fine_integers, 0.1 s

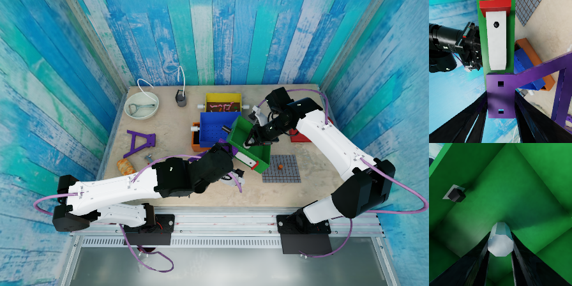R 255 -92 210, -2 59 -81, 33 -76 -56, 26. L 190 3 284, 76 -41 -50, -26 51 -82, 40. Camera -108 22 852, 49 3 -87, 1 -100 -2
25495,-9192,21043,-24799,-4282,-1085,2595,18996,298,28425,-8223,21134,-10022,3958

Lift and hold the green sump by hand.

25495,-9192,21042,-24799,-4281,-1085,0,19194,-218,28498,-8366,21044,-10209,0
